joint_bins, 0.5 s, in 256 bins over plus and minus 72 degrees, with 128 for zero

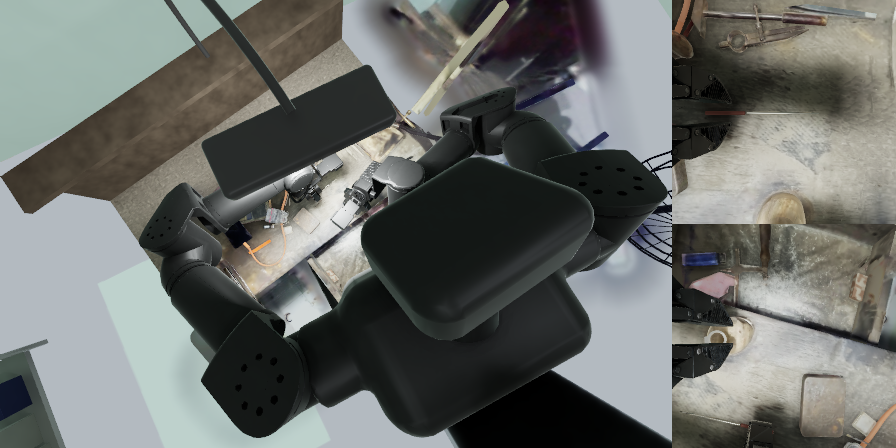R joints -52 -33 98 -137 21 80 64, 216 -10 68, -6 16 -99, 91 42 1, 20. L joints -68 31 -94 -109 69 79 6, 323 81 27, 1 -7 -100, -98 -20 0, 24. Camera 129 91 854, 7 -4 -100, -44 -90 0

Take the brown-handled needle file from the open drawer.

131 128 127 130 136 126 133 0 105 162 114 104 109 101 95 59
